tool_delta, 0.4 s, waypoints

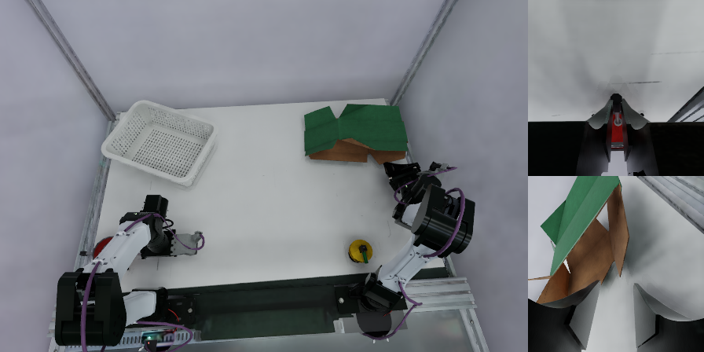R 444 902 523, 9 26 96, 61 74 -26, 45. L -346 938 238, -7 100 -3, 6 -3 -100, 13. Camera 959, 0 88 48, 100 0 0

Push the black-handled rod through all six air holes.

R500500500500500500500 L489500502500500500487
